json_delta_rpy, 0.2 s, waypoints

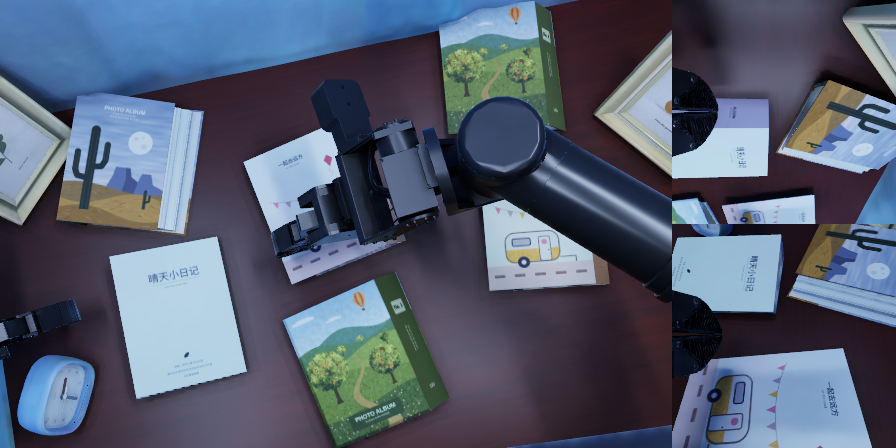R 313 75 84, -2 55 -83, 3 -83 -55, 0. L 294 345 86, 18 -56 -81, 0 -82 57, 0. Camera 166 45 950, 18 -4 -98, -24 -97 0

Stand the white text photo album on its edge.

{"right": {"position": {"x": -8.9, "y": 12.3, "z": 0.8}, "rotation": {"roll": 1.9, "pitch": 0.3, "yaw": -0.4}}, "left": {"position": {"x": 0.9, "y": -0.2, "z": 0.1}, "rotation": {"roll": 0.0, "pitch": -0.2, "yaw": 0.0}}}
